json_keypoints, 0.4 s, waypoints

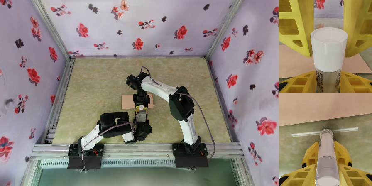R 243 -23 91, -17 -1 -98, -6 -100 2, 24. L 238 -23 43, 99 -6 -12, -5 -100 3, 25. Camera -175 -1 960, 51 -1 -86, -1 -100 0
{"right": {"points": [264.1, -21.1, 209.1, 244.9, -0.5, 90.4, 242.0, -44.7, 91.5]}, "left": {"points": [119.1, -16.7, 56.8, 236.9, -45.7, 43.2, 239.3, -1.1, 42.1]}}

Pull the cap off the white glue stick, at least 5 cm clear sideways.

{"right": {"points": [262.5, -22.3, 213.8, 241.1, -13.7, 95.6, 239.8, -33.6, 96.1]}, "left": {"points": [119.0, -14.9, 56.0, 237.4, -31.4, 41.2, 238.4, -11.4, 40.9]}}
